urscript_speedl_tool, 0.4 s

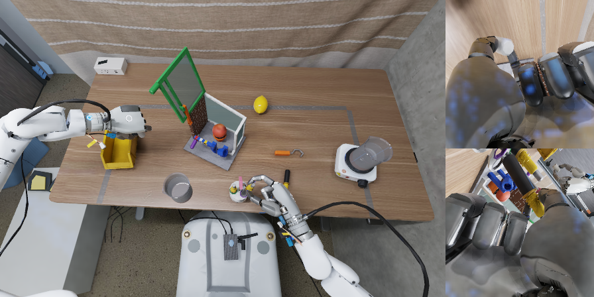R 73 716 194, -91 31 28, -31 -5 -95, 16, tips -51 -150 234, -50 -175 235, -26 -143 137, -5 -145 133, 14 -152 126. L -316 711 400, -21 90 38, 84 -4 54, 18, tips -57 156 215, -58 184 217, -29 154 120, -8 155 117, 11 162 110. Camera 863, -2 91 42, 100 2 0

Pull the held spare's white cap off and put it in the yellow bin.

speedl(in_tool([0.000, 0.000, 0.000, 0.00, 0.00, 0.00]), a=5) # right
rq_move(232) # right
set_thumb([0.000, 0.000, 0.000]) # right
set_index([0.000, 0.000, 0.000]) # right
set_middle([0.000, 0.000, 0.000]) # right
set_ring([0.000, 0.000, 0.000]) # right
set_little([0.000, 0.000, 0.000]) # right
speedl(in_tool([0.056, -0.086, 0.052, 0.17, -0.10, -0.28]), a=5) # left
rq_move(221) # left
set_thumb([0.000, 0.000, 0.000]) # left
set_index([0.000, 0.000, 0.000]) # left
set_middle([0.000, 0.000, 0.000]) # left
set_ring([0.000, 0.000, 0.000]) # left
set_little([0.000, 0.000, 0.000]) # left
